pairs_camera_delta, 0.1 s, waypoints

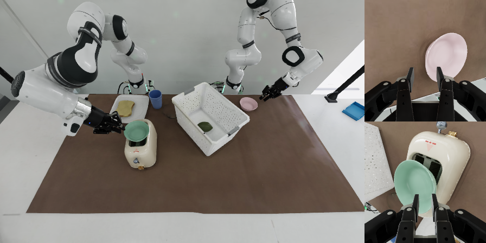R -276 35 656, 45 39 80, -82 54 19, 22. L 547 -154 990, -46 54 70, -89 -22 -41, 41. Camera 790, 1 -59 -81

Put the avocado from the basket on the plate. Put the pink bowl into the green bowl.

R: position x=+36 y=-36 z=-15 rotation rx=-2.6 ry=-6.7 rz=-3.2 grip=+38 | L: position x=+0 y=+0 z=-1 rotation rx=-0.2 ry=+0.0 rz=+0.2 grip=-1
